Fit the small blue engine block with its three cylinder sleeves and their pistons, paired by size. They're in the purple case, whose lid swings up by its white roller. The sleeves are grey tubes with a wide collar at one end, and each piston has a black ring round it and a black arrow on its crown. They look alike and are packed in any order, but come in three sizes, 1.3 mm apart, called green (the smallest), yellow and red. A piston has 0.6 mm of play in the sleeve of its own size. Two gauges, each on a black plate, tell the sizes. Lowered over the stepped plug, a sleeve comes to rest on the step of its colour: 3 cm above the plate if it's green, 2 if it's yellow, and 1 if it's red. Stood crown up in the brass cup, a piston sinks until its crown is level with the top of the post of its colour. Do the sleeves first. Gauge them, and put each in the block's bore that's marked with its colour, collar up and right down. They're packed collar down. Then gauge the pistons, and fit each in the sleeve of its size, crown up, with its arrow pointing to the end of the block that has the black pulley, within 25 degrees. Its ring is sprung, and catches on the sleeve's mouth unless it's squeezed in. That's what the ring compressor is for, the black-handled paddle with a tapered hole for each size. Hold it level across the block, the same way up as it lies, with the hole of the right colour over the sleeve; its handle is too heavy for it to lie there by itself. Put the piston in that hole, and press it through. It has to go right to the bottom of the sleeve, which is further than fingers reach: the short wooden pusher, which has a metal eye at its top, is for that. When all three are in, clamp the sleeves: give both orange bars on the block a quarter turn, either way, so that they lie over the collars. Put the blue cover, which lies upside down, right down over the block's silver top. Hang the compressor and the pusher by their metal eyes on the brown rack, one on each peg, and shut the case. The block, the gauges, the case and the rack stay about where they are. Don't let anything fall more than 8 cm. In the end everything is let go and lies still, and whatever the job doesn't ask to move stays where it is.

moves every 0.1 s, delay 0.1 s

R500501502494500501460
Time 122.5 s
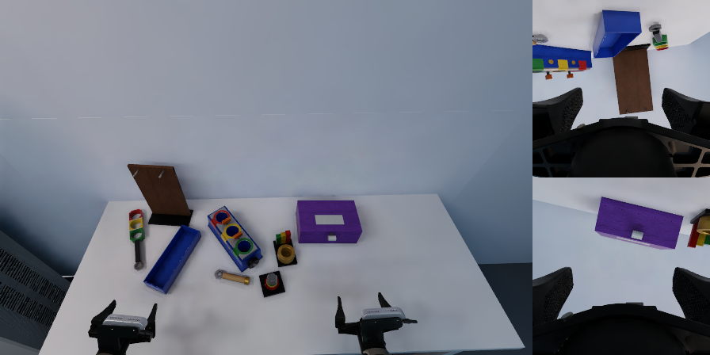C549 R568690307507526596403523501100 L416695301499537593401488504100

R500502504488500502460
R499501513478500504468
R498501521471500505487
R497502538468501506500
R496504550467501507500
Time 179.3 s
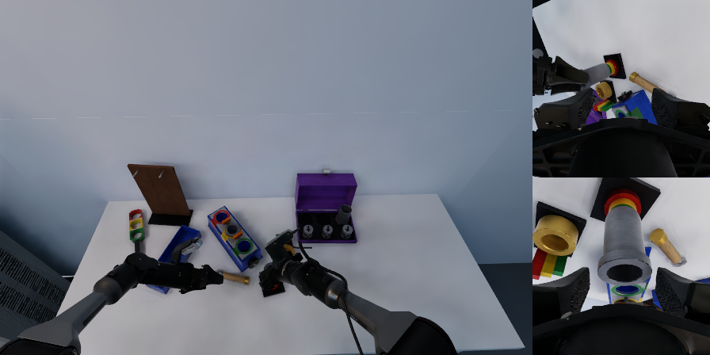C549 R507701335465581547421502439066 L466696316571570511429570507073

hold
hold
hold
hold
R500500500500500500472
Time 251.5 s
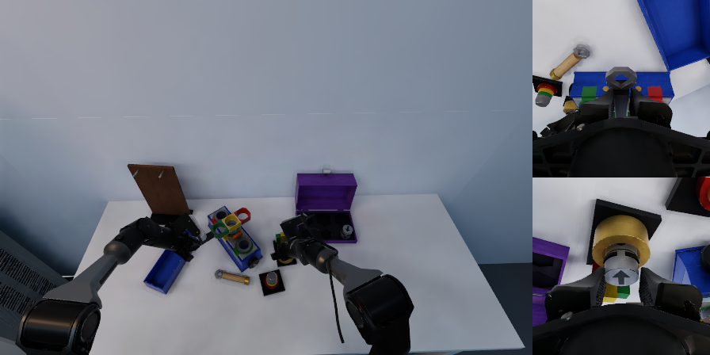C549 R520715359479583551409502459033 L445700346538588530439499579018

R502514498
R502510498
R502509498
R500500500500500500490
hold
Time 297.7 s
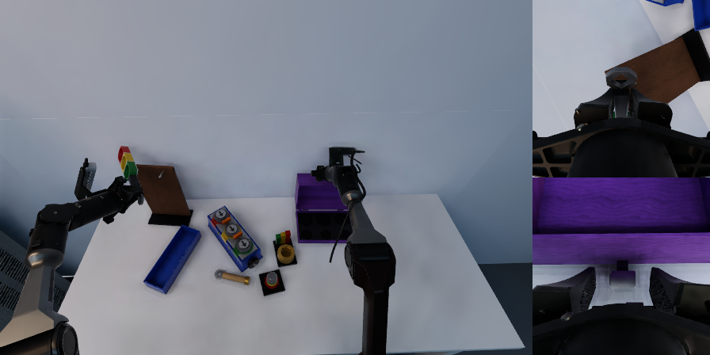C549 R563686420503569573400501503053 L413650365536551578458584465018

R500498502 L484501512490478468490
L484505512489478468490
L484508513489479468490
L484509513489479468490
L484511514489479468490
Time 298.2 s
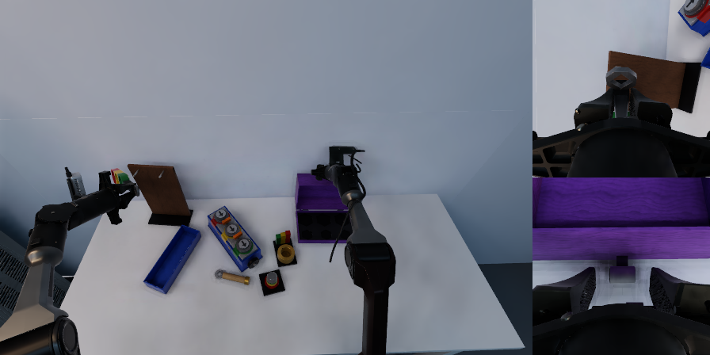C549 R563685420503567574400501503053 L408650369533547582511584447018

L485513514488479468490
L485515515488479468490
L485516516487479468490
L485517518487479468490
L486518519487478469490
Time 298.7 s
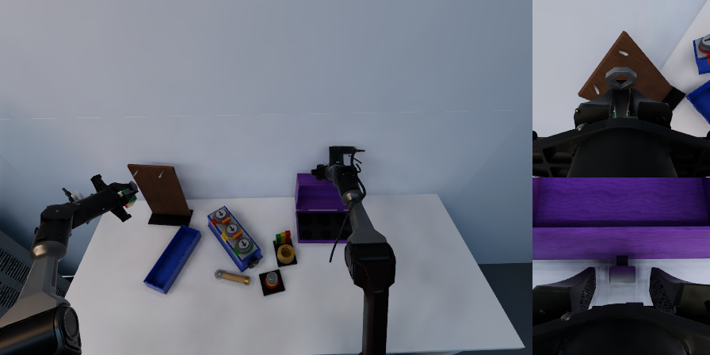C549 R563685420503567574400501503053 L401658375531548582565552445018

L486517522488478469490
L487516525489478470490
L490515527490480472490
L493514527491482474490
L496508522494487481490
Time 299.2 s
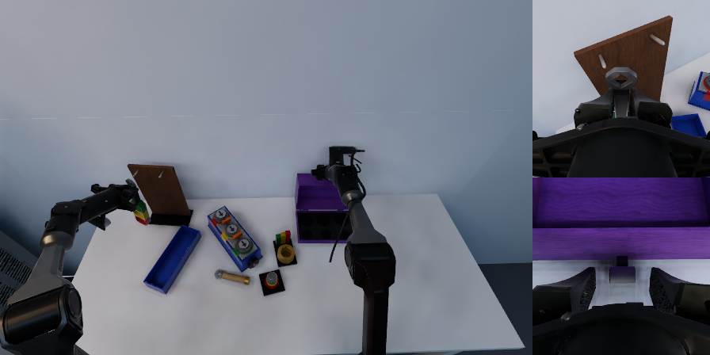C549 R563685420503567574400501503053 L396667382526550582592514462018

L498503517497491487490
L499498511499495494490
L499496507501498498490
L499496505
L499497504
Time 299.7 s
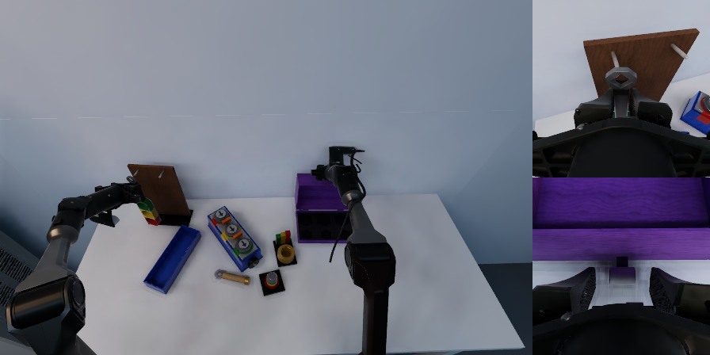C549 R563685420503568574400501503053 L395670386526550583596498472018

L499497504
L499496504
L499497503
L500497502
hold
hold
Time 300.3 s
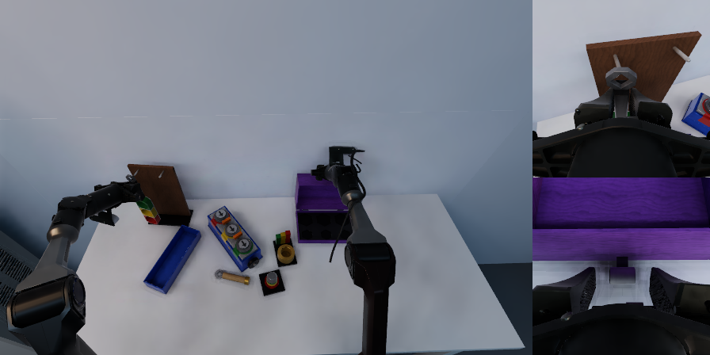C549 R563685420503568574400501503053 L394669387525550583596499472018

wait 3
L500501501
L501501503
L501501505
L502502505
L502502506
L501502507
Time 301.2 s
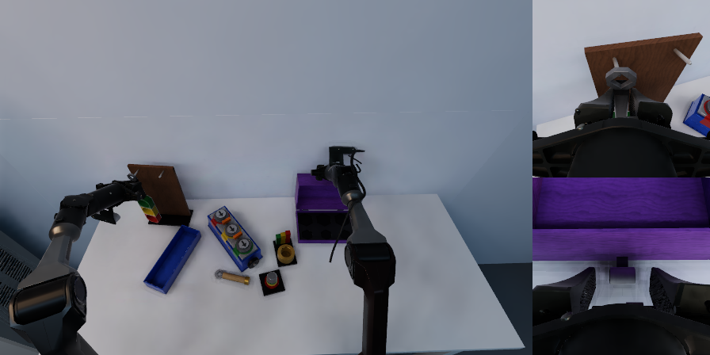C549 R563685420503568574400501503053 L395670389525549583596500471018

L501501506
L500501506
L500502507
L500502505
L500503506
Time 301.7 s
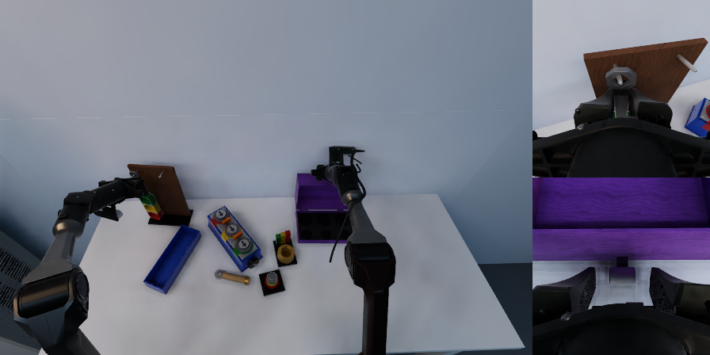C549 R563685420503568574400501503053 L395670392525549584596499471018

L500503506
L500502505
L499504504
L499505503
L499507502498500501490
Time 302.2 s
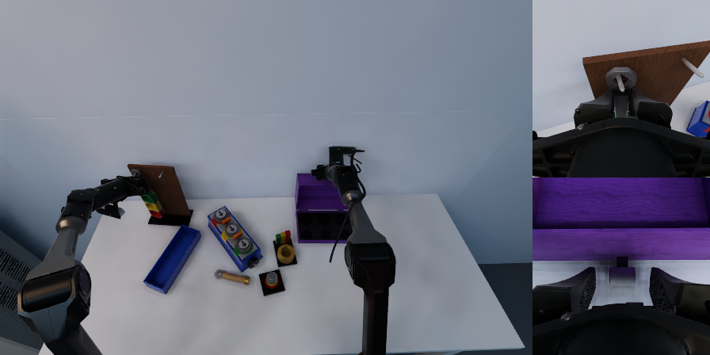C549 R563685420503568574400501503053 L395671395525549583596499471018

L499507500
L500508499
L500508498498501501490
L500510497
L500511497
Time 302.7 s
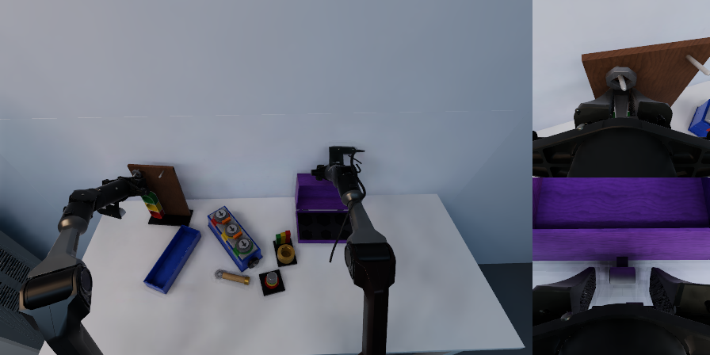C549 R563685420503568574400501503053 L395673395525550583596499471018

L500510496
L500509496
L501509496497500499490
L501509496497500499490
L501509496497500499490
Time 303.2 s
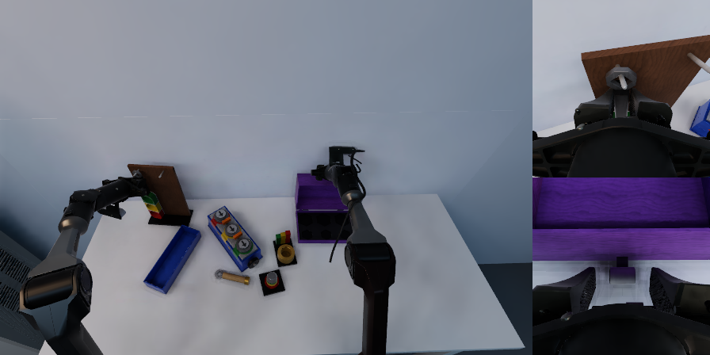C549 R563685420503568574400501503053 L395673395525549583596500471018

L501508496
L501508496
L500500500500500500490
L500500500
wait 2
R500500500500500500466 L500501500500500500529
R500500500500500500466 L500501500500500500529
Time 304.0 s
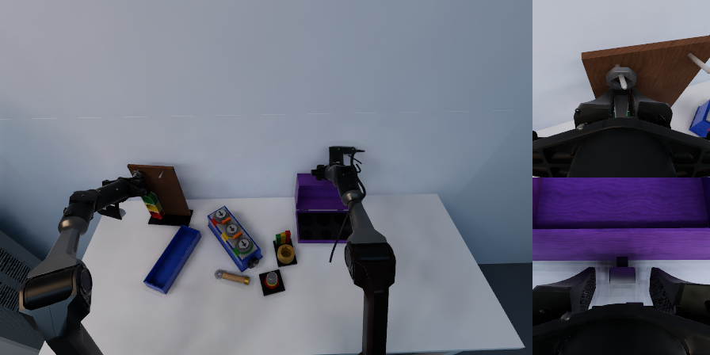C549 R563685420503568574400501503047 L395673395525549583596499472021

R500500500500500500480 L500500500500500500521
R500500500500500499495 L500498501
R500500500500500499495 L500498501
R500500500500500500495 L500498501
R500500500500500500505 L500498501
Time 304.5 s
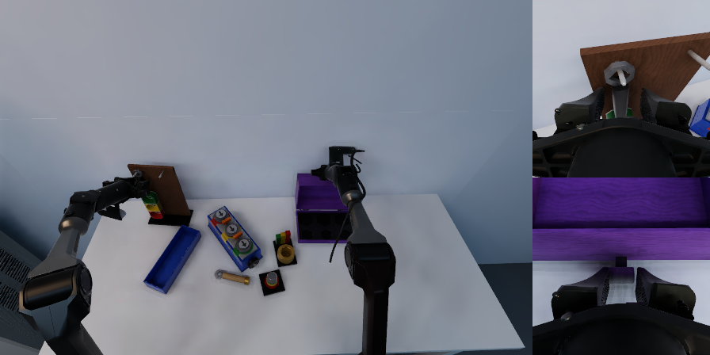C549 R563685420503567574400501503026 L395674395525550583596499472045

L497493491
L494488482
R499497487498500500500 L498489473499502502500
R498493474496500500500 L500491468498503504500
R497493457494500500500 L521507461493511508500
R497495448492500500500 L538522454489517513500
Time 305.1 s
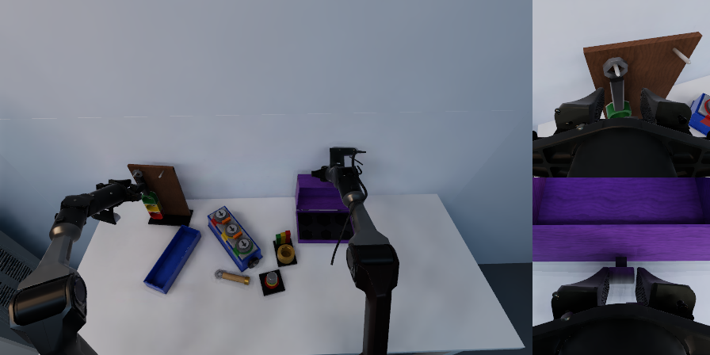C549 R562683414503569573400501502026 L396669386525551582595502469045

R496501443491500500500 L551533452487523515500
R496507442490500500500 L559538452487526515500
R496515443490500500500 L560539454487528515500
R496522444490500500500 L559540454488529515500
R496529446490499500500 L559540455488531516500
